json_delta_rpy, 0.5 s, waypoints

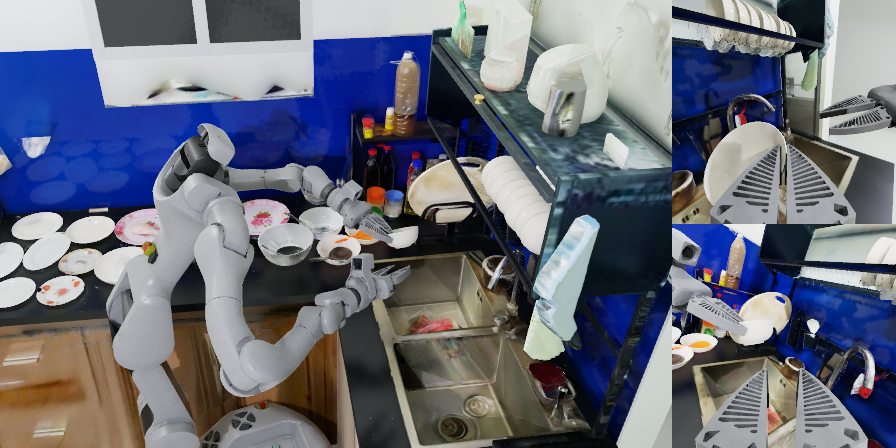R 485 -122 328, 83 49 -24, 55 -76 34, 41. L 527 26 332, 44 -87 -23, -90 -44 -4, 6. Camera -217 -1385 1468, 31 77 -56, 93 -37 0

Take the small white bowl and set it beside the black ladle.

{"right": {"position": {"x": 29.9, "y": 26.0, "z": -0.4}, "rotation": {"roll": -8.0, "pitch": 6.9, "yaw": 7.2}}, "left": {"position": {"x": -13.8, "y": -26.0, "z": -51.2}, "rotation": {"roll": 9.7, "pitch": -11.4, "yaw": -3.7}, "grip": 0.00}}
